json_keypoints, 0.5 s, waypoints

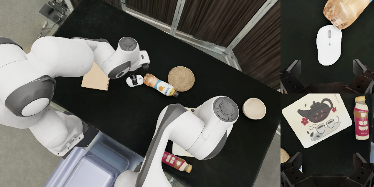R 328 -249 293, -1 2 -100, -100 -1 1, 85. L 421 129 98, 0 -1 -100, -63 -78 1, 85. Camera 120 -135 1124, 23 16 -96, 58 -82 0
{"right": {"points": [328.9, -250.5, 412.9, 380.3, -248.0, 292.5, 275.4, -249.1, 293.4]}, "left": {"points": [420.9, 130.2, 218.4, 388.3, 88.2, 98.7, 454.2, 169.8, 98.1]}}

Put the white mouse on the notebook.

{"left": {"points": [426.7, 117.9, 189.8, 397.6, 74.6, 69.7, 455.7, 161.9, 69.9]}}
